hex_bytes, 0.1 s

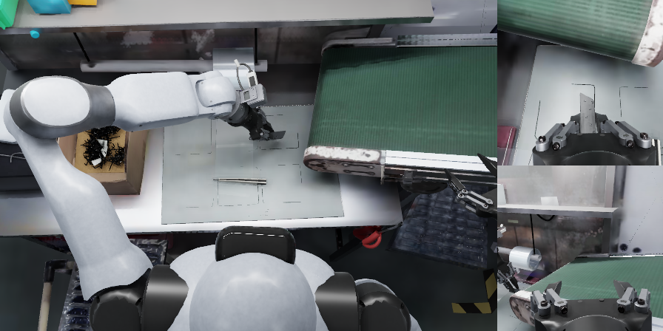R 454 793 305, -37 27 89, 92 -3 39, 81. L 77 1043 485, 50 86 7, 13 1 -99, 22. Camera 1116, 1 94 35, 100 -1 0

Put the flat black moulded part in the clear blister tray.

82A7BF85684E81A7FE7DB77D86E7B07EE80282DFFF
